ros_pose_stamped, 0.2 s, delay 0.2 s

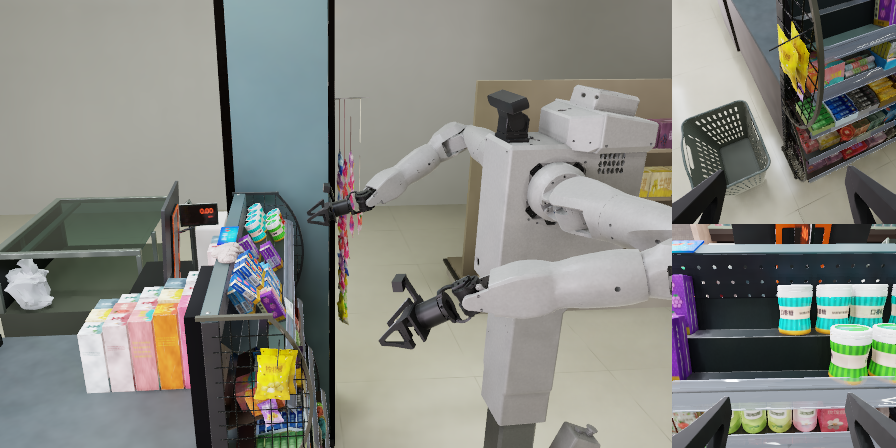R 607 -521 130, 96 -7 -27, -7 -100 1, 70. L 508 397 176, 73 -37 -57, -45 -89 0, 73. Base. Camera 762 1517 846, -11 -93 -34, -99 12 0
right_pose: {position: {x: 0.6072, y: -0.5206, z: 0.1304}, orientation: {x: 0.797, y: -0.023, z: 0.602, w: 0.026}}
right_gripper: {position: 0.0702}
left_pose: {position: {x: 0.5084, y: 0.3972, z: 0.1760}, orientation: {x: 0.862, y: -0.207, z: 0.449, w: 0.108}}
left_gripper: {position: 0.0735}
base: {forward: 0.0000, left: 0.0000, turn_left: 0.000}

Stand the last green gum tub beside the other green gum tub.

right_pose: {position: {x: 0.5745, y: -0.5181, z: 0.1193}, orientation: {x: 0.757, y: -0.042, z: 0.651, w: 0.042}}
right_gripper: {position: 0.0705}
left_pose: {position: {x: 0.5085, y: 0.3972, z: 0.1760}, orientation: {x: 0.862, y: -0.207, z: 0.449, w: 0.107}}
left_gripper: {position: 0.0750}
